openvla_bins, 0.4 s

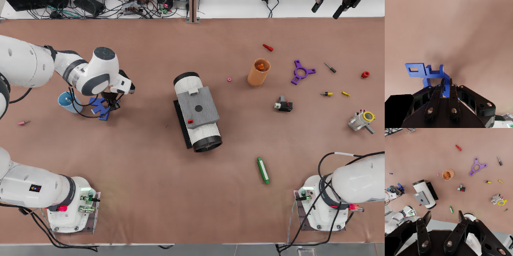R 426 -367 735, -26 61 75, 97 14 22, 75. L -385 -100 1086, -23 44 87, 60 77 -23, 14. Camera 1038, 0 -35 -94

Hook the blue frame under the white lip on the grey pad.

94 139 133 110 113 132 201 153 125 100 149 115 144 0
